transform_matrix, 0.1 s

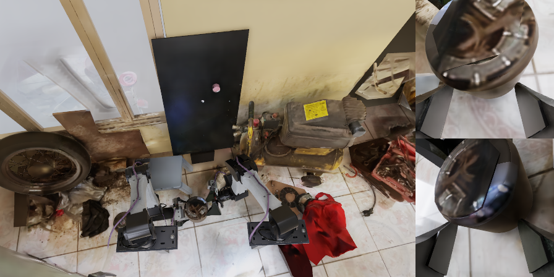R 190 10 60, -21 93 -30, 86 3 -50, 86. L 176 119 50, 16 -92 -35, -97 -9 -21, 87. Camera -112 34 1413, 46 -3 -89, -4 -100 1
right matrix: 0.458 0.863 -0.215 0.190 0.370 0.034 0.928 0.010 0.808 -0.505 -0.304 0.060; gripper: 0.086
left matrix: -0.162 -0.974 0.159 0.176 -0.371 -0.089 -0.924 0.119 0.914 -0.209 -0.347 0.050; gripper: 0.087

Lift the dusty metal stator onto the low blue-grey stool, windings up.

right matrix: 0.453 0.865 -0.216 0.189 0.372 0.037 0.927 0.009 0.810 -0.501 -0.305 0.058; gripper: 0.087
left matrix: -0.161 -0.975 0.153 0.174 -0.361 -0.086 -0.928 0.118 0.918 -0.205 -0.338 0.051
